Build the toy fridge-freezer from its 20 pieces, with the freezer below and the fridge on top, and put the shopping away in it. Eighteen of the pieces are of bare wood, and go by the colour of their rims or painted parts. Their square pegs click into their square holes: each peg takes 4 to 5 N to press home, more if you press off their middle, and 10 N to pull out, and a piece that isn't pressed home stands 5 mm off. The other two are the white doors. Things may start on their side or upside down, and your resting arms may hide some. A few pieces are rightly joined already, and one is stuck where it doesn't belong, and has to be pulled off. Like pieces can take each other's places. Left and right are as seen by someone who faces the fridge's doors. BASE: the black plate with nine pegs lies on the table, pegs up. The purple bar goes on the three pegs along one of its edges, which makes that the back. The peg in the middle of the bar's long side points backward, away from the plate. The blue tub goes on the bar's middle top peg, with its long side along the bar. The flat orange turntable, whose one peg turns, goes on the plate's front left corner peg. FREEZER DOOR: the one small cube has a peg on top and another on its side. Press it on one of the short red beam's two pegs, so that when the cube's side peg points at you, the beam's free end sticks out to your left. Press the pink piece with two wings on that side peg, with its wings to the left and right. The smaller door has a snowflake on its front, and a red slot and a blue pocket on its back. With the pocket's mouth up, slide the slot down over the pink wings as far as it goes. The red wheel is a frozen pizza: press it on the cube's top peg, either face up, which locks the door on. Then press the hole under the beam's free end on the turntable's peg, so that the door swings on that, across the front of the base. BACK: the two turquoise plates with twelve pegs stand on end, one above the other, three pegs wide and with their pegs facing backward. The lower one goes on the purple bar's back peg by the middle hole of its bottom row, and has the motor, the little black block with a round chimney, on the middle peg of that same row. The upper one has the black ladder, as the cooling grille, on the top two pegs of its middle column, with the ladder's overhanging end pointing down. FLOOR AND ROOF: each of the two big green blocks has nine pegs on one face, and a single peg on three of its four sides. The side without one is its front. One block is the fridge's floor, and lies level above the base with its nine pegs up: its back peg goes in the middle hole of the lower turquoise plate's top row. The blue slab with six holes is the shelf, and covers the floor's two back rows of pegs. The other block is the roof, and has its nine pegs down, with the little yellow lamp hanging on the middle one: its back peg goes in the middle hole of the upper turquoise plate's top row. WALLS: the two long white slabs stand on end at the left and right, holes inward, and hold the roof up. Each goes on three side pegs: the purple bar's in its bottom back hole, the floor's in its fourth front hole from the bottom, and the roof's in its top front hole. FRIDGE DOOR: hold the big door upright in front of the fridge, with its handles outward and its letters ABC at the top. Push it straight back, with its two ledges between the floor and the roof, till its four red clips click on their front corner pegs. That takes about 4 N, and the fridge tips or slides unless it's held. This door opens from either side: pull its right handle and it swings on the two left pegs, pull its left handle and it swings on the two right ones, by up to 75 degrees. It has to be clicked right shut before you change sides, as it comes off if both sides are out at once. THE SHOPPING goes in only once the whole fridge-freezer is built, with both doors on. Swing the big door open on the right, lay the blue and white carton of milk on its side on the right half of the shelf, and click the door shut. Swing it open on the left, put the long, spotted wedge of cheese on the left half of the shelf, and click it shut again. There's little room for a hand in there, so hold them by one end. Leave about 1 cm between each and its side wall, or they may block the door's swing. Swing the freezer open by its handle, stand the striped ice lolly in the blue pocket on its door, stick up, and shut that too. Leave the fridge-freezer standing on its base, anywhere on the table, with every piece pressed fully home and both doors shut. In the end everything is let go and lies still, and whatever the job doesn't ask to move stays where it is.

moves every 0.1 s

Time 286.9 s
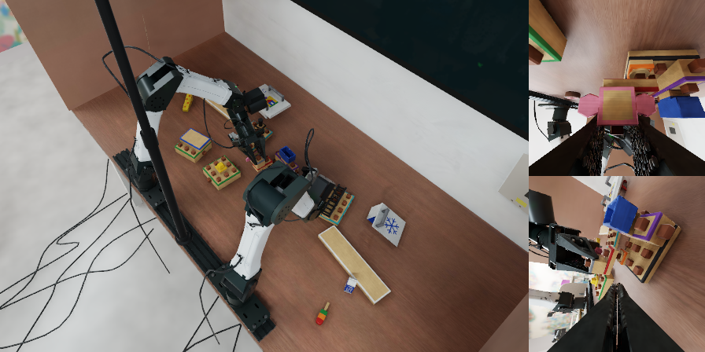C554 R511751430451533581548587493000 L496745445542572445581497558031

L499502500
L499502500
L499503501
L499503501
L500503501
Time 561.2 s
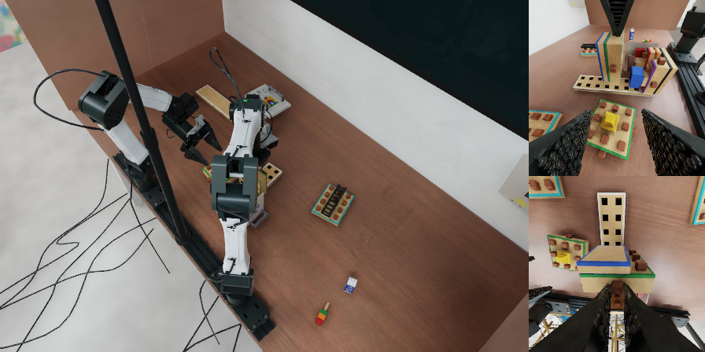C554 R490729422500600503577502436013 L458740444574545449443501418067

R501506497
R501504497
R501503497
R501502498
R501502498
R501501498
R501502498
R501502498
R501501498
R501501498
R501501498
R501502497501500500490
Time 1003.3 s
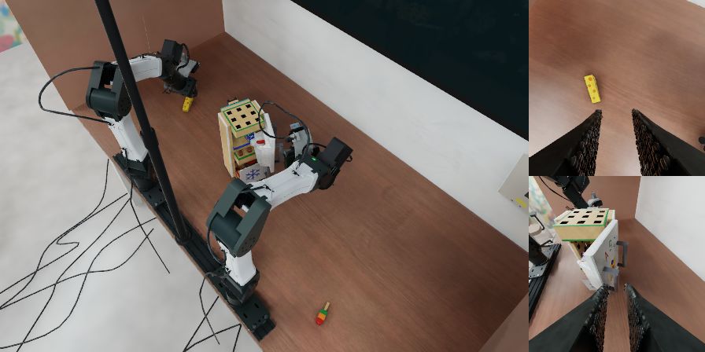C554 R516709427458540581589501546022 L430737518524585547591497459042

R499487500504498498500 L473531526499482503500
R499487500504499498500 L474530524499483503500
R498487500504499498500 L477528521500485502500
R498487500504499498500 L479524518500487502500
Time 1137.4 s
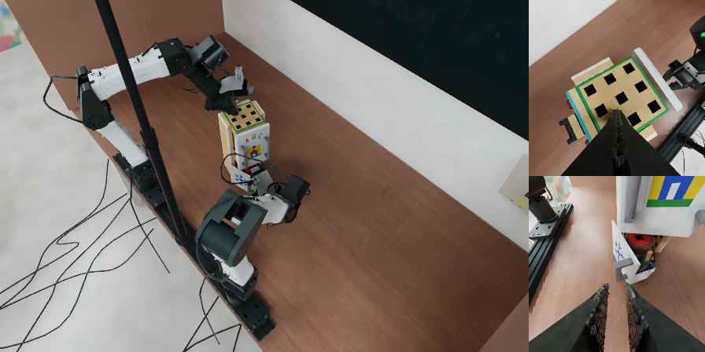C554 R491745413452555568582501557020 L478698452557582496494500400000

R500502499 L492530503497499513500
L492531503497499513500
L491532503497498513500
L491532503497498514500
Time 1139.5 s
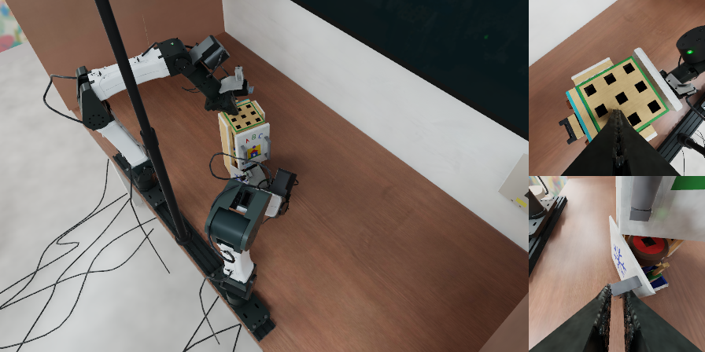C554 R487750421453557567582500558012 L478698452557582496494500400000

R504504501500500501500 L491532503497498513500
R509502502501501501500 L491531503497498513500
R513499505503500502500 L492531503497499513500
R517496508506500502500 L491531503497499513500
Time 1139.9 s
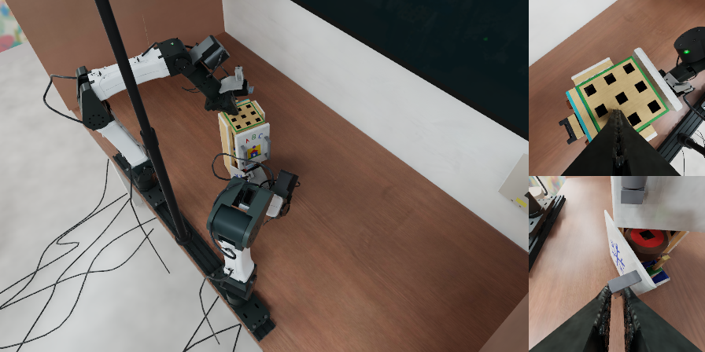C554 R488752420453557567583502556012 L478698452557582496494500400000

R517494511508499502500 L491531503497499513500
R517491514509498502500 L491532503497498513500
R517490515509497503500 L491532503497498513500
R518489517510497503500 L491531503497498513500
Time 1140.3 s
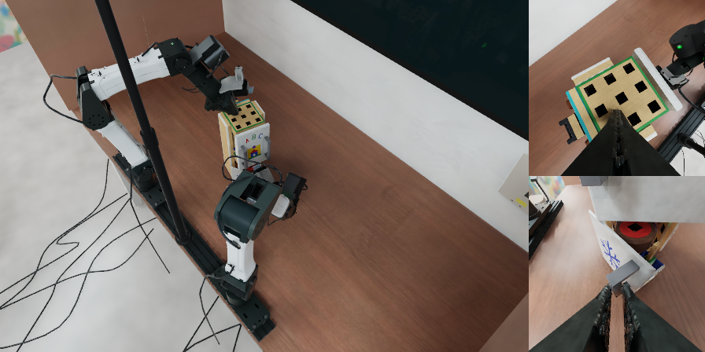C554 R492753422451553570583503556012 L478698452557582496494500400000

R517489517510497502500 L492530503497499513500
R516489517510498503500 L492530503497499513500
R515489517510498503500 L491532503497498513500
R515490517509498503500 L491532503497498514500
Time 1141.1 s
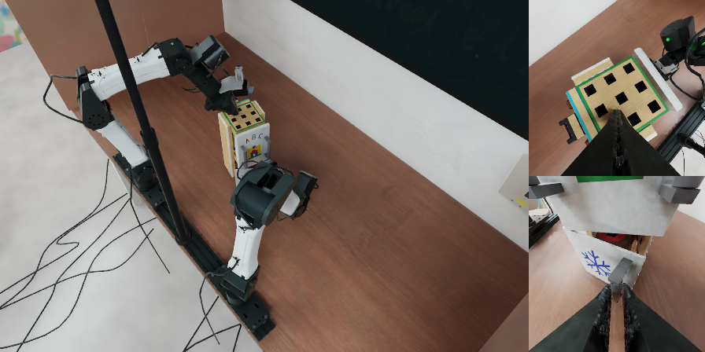C554 R499752430448540575582499557012 L478698452557582496494500400000

R511492518507499505500 L491532503497498513500
R509492519507498505500 L491533503497498514500
R508493518506499506500 L491531503497499513500
R507493517505499506500 L491531503497499513500
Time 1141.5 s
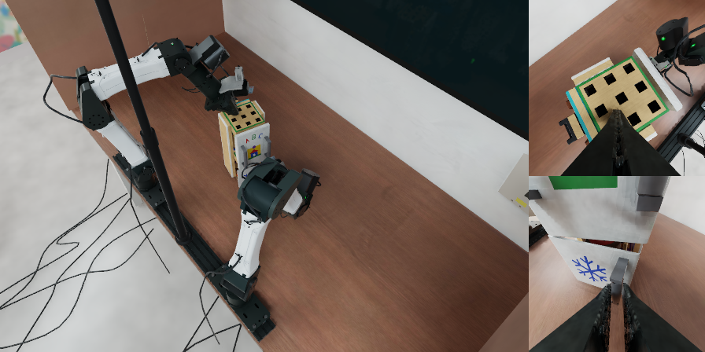C554 R501752435447533578582497557012 L478698452557582496494500400000

R506494514503499505500 L491532503497498513500
R505494512503499504500 L491532503497498513500
R505494510503499503500 L491531503497498513500
R505495508503499502500 L492530503497499513500
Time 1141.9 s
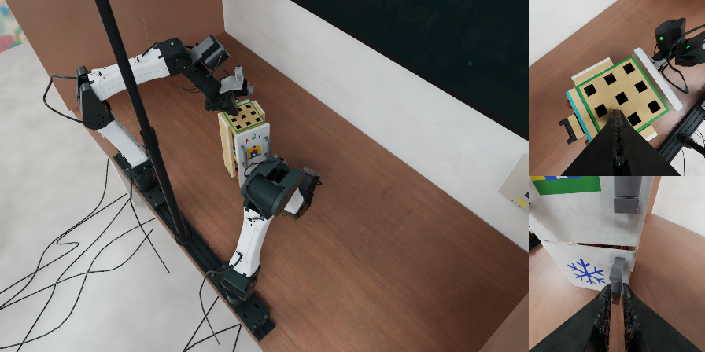C554 R502752437446530579583500556012 L478698452557582496494500400000

R504495507502498502512 L492531503497499513500
R504495507502498501512 L491532503497498513500
R504495506502498501507 L491532503497498514500
R504496505 L491531503497498513500
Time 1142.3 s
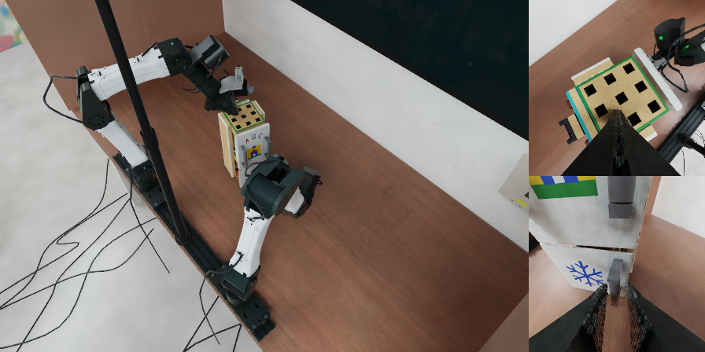C554 R502751437446530579582499557024 L478698452557582496494500400000

R503496505 L491532503497499513500
R503496505 L491533503497499514500
R503497505502499501513 L491531503497498513500
R504497505502499501513 L491532503497498513500
R504497505501499501507 L491532503497498513500
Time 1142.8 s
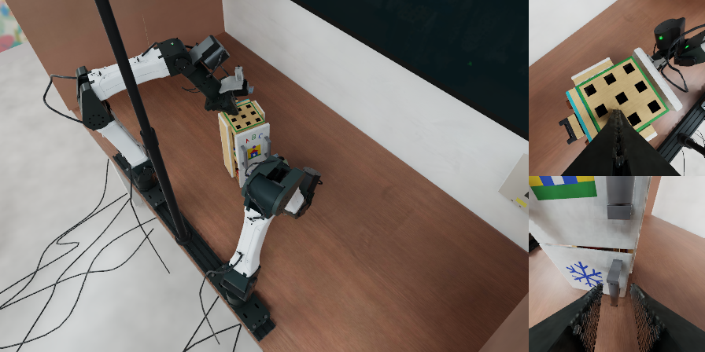C554 R502751438446529579582499557036 L478698452557582496494500400000

R503497504 L491531503497499513500
R503497504 L492531503497499513500
R503496504 L492531503497498513500
R502496508 L491531503497498513500
R500496510 L491532503497498513500
R500497512 L491531503497499513500
R501497512 L492531503497499513500
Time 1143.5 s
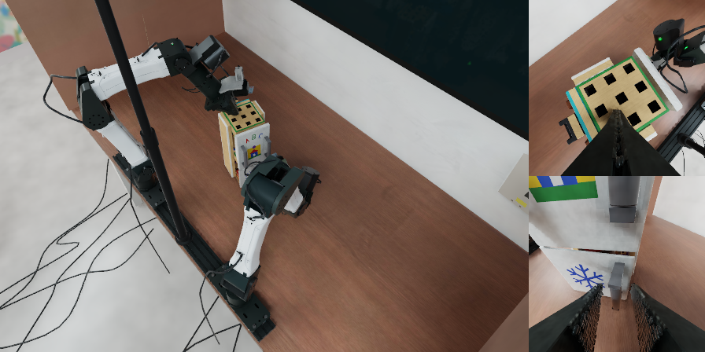C554 R501751438445529578582501557037 L478698452557582496494500400000

R501499511 L492531503497499513500
R500500510 L491532503497498513500
R499502510500500500500 L491532503497498513500
R501503508 L491531503497498513500
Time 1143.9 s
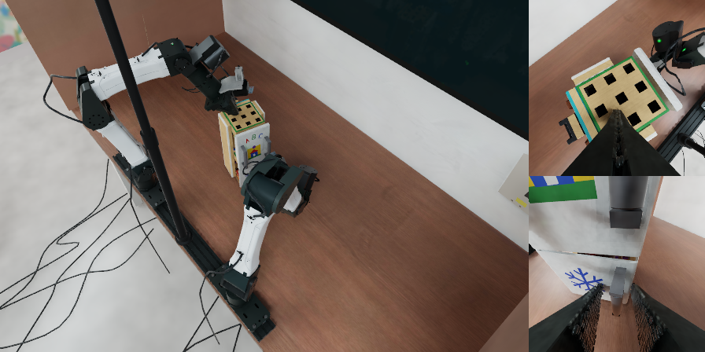C554 R500751440445528578582500558037 L478698452557582496494500400000

R502502507 L492530503497499513500
R501501507 L492531503497499513500
R501500507 L491532503497498513500
R501500506 L491532503497498514500
R501500506 L491531503497498513500
R501500506 L491532503497499513500
R501500506 L491533503497499514500
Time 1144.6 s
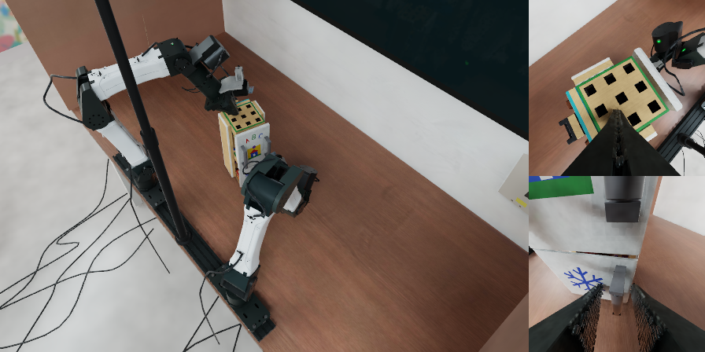C554 R500752440445529578582501557037 L478698452557582496494500400000

R501500506 L491531503497498513500
R501500506 L491532503497498513500
R501499504 L491532503497498514500
R501499503 L492531503497499513500
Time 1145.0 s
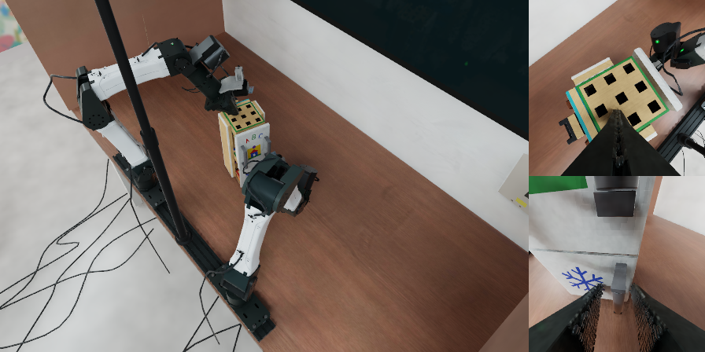C554 R500752441445529578582501557037 L478698452557582496494500400000

R501498503 L491532503497499513500
R501498503 L491533503497498514500
R501498503 L491532503497498513500
R501498503 L491531503497498513500
R501498503 L491531503497499513500
R503496501501500499537 L492531503497499513500
R505494500501501499537 L491531503497498513500
R505495496501501500518 L491532503497498513500
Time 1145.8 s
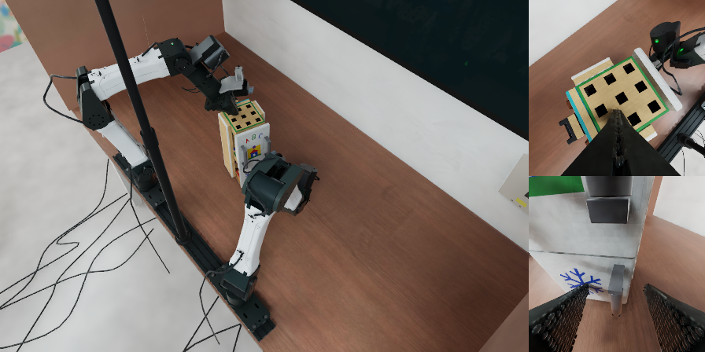C554 R500752441445529578582501558073 L478698452557582496494500400000

R506495492 L491532503497498513500
R506495489 L491531503497499513500
R506494485500500500500 L492531503497499513500
R510491481 L492531503497498513500
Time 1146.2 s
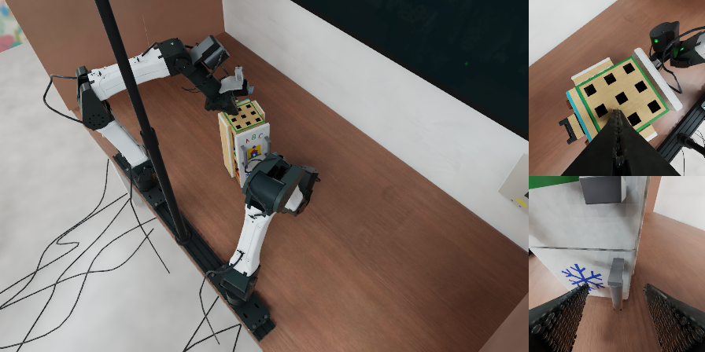C554 R500753440445530578582504557074 L478698452557582496494500400000

R511487480503500498500 L491531503497498513500
R510485482505499497500 L491532503497498513500
R507487483504499498500 L491531503497499513500
R506489484504499498500 L491531503497499513500
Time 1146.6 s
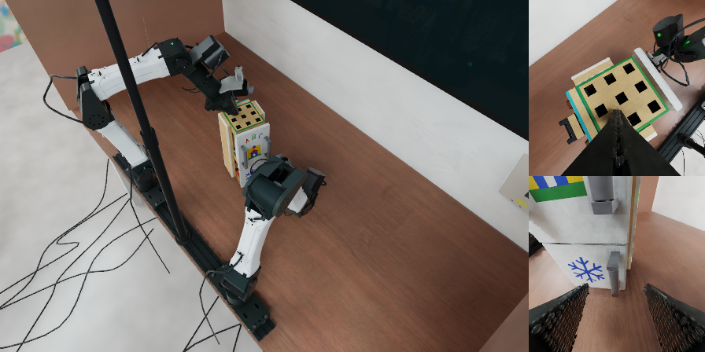C554 R504751437445531578582504556074 L478698452557582496494500400000

R506488485504499498500 L492531503497498513500
R506488486504499498500 L491531503497498513500
R507488487504499498500 L491531503497498513500
R507488488504499498500 L491531503497499513500
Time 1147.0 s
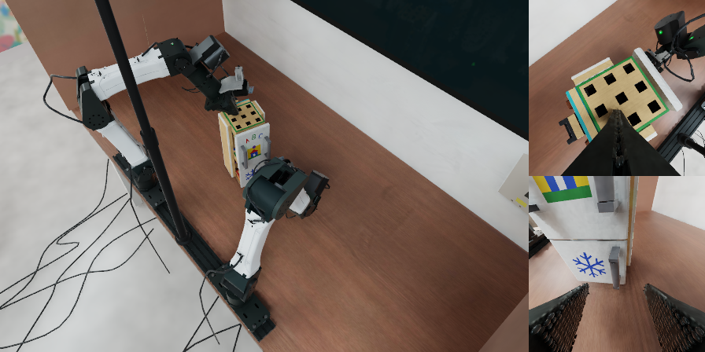C554 R506751433445531577582505556074 L478698452557582496494500400000

R505488491505499498500 L491531503497499513500
R504486495506499497500 L491532503497498513500
R503486496505499497500 L491532503497498513500
R503487496505499498500 L491531503497498513500
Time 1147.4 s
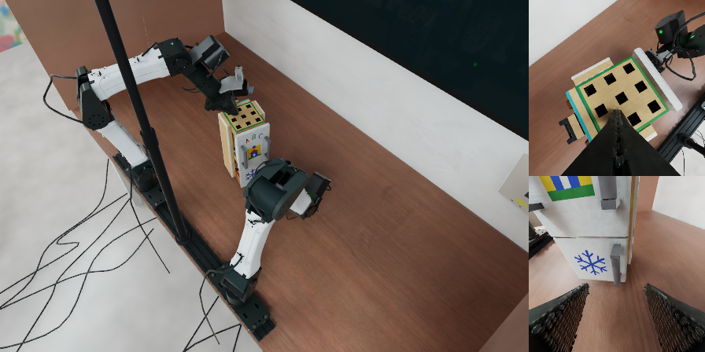C554 R506751433445531577582505557074 L478698452557582496494500400000

R504487496505499498500 L492531503497499513500
R504487496505500498500 L492530503497499513500
R504487496504500498500 L491531503497499513500
R504488496504500498500 L491532503497498513500
R504488496504500498500 L491533503497498514500
R504488496504500498500 L491531503497498513500
R504488497504500498500 L491531503497499513500
R504488496504500498500 L491532503497499513500
R504488496504500498500 L491532503497498513500
R504488496504500498500 L491531503497498513500
R504488496504500498500 L492530503497498513500
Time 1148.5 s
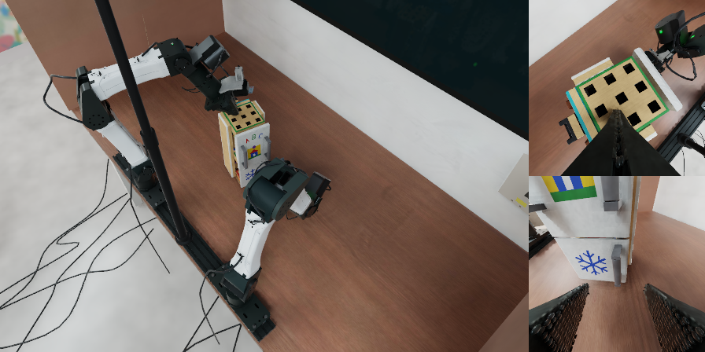C554 R506751433444531577582504557074 L478698452557582496494500400000

R504488496504500498500 L492531503497499513500
R503490497503500499500 L491532503497499513500
R501495497 L491532503497498514500
R499499497 L491531503497498513500
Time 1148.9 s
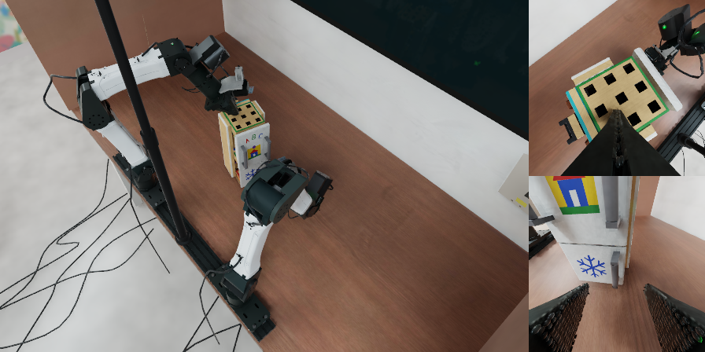C554 R507748432445529578582501557074 L478698452557582496494500400000

R499500498 L491532503497498513500
L491533503497499514500
L491531503497499513500
L491531503497499513500
L491532503497498514500
L491532503497498513500
L491533503497498514500
R500501498 L491532503497499513500
R499502498 L491532503497499513500
R499502498 L491532503497498513500
R499502499 L492531503497498513500
R499502499 L492530503497498513500
R499502499 L496506502498500506500
R499502499 L500482502499502498500
R499502499 L498478502
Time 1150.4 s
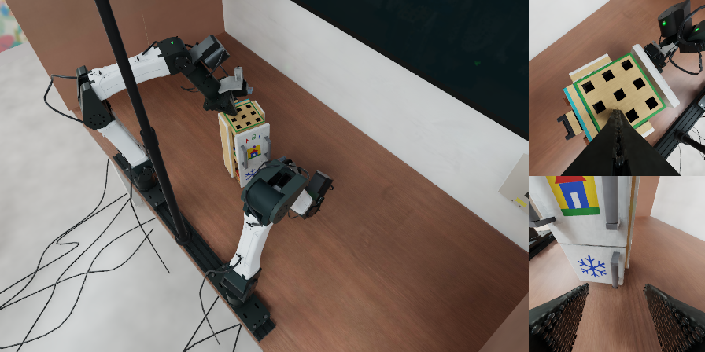C554 R507748432445529578582501557074 L477697451555583495493498400000

R499502499 L499474503500502498500
R499502499 L497471504501501498540
R499502499 L494471504501501499540
R499502499 L496478505501501498533
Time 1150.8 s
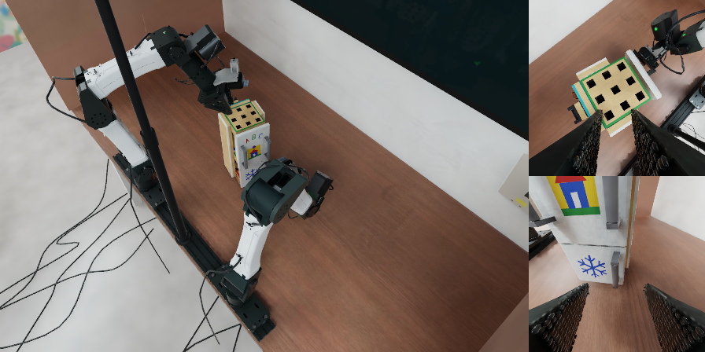C554 R507748432445529578582501557074 L474690451555584494493498400042

R499501499 L501485506501501498511
L502493505500501499505
L502494505
L502494505
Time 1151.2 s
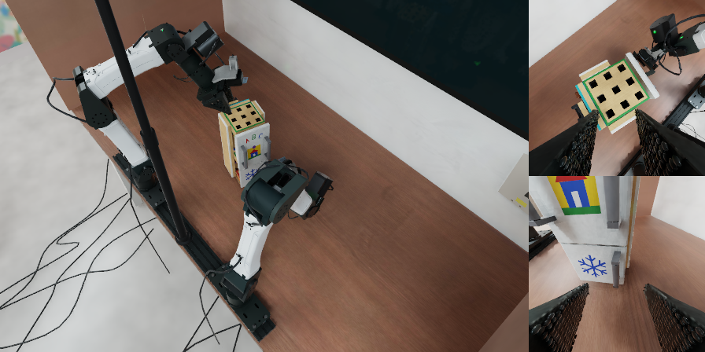C554 R507748432445529578582501557074 L474688451555583494493498400050

L502494505
L502494504
L502494505
L502494505
L502494505
L502494505
L502494505
L502496503
L501497501
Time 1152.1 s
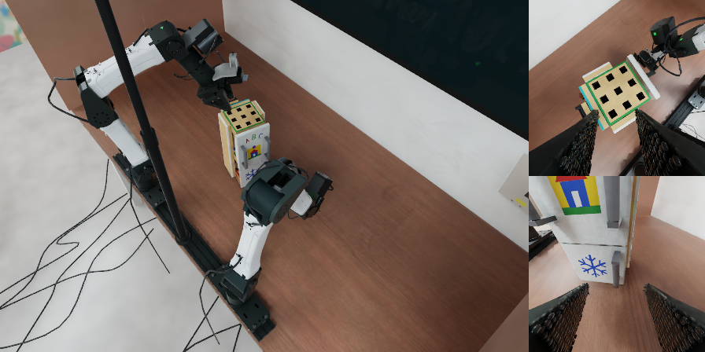C554 R507748432445529578582501557074 L475687452556583494492498400050

hold
hold
hold
hold
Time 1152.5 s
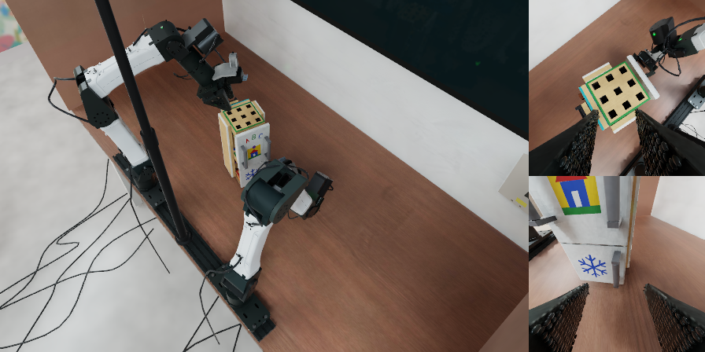C554 R507748432445529578582501557074 L475687452556583494492498400050

hold
hold
hold
hold
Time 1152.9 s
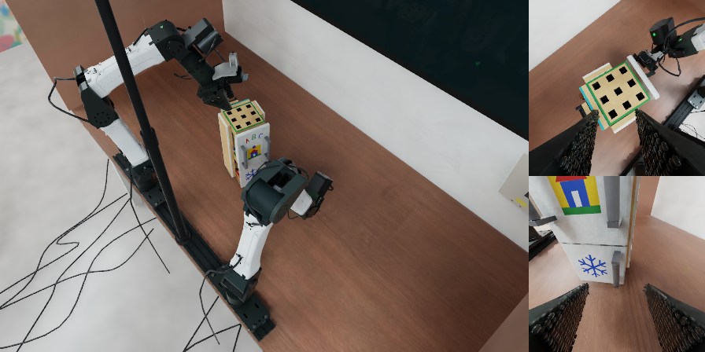C554 R507748432445529578582501557074 L475687452556583494492498400050

hold
hold
hold
hold
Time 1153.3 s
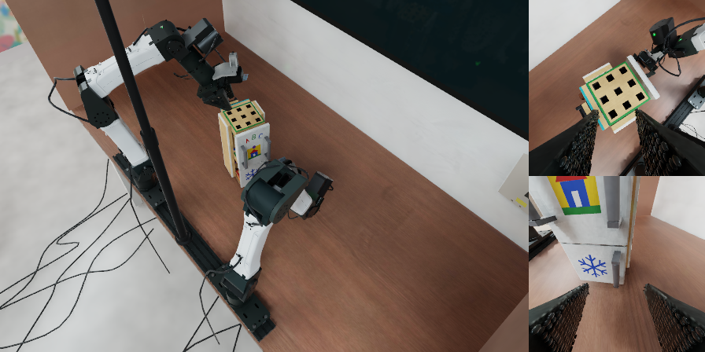C554 R507748432445529578582501557074 L475687452556583494492498400050

hold
hold
hold
hold
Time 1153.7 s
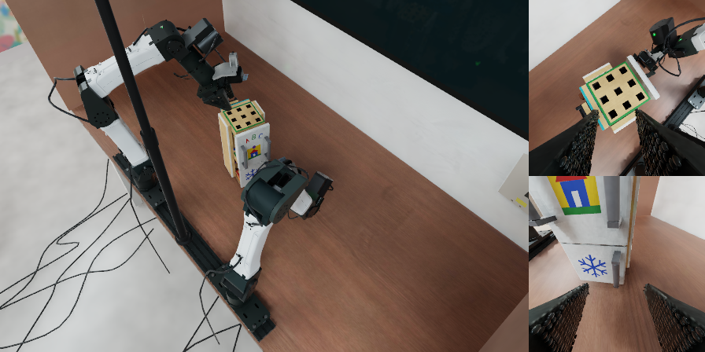C554 R507748432445529578582501557074 L475687452556583494492498400050

done
